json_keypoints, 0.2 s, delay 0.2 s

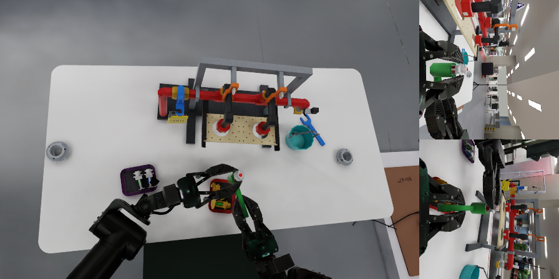R 311 -27 95, 94 22 -25, 23 -97 0, 14. L 374 -5 154, 24 -97 1, -97 -24 0, 29. Camera 306 191 850, 24 -17 -95, -7 -98 16
{"right": {"points": [198.1, -53.5, 125.3, 307.2, -10.3, 95.0, 315.0, -43.5, 94.9]}, "left": {"points": [345.7, 112.0, 152.7, 350.0, -10.4, 153.8, 397.9, 1.2, 154.0]}}

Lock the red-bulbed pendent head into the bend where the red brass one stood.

{"right": {"points": [198.2, -53.7, 125.5, 308.9, -17.4, 95.2, 313.5, -36.9, 95.2]}, "left": {"points": [346.0, 112.1, 142.3, 360.2, -7.9, 143.2, 387.9, -1.3, 143.4]}}
